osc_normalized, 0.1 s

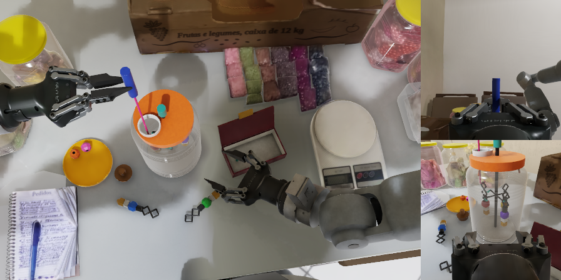R 333 0 113, 59 66 -47, 75 -67 0, 70. L 403 130 409, -2 -99 10, -100 2 1, 13. Camera 100 53 980, 32 -6 -95, -17 -99 0

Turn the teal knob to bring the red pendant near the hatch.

[0.000, 0.000, 0.000, 0.000, 0.000, 0.000, -0.38, -0.007, -0.002, -0.002, 0.000, 0.000, 0.000, 1.00]
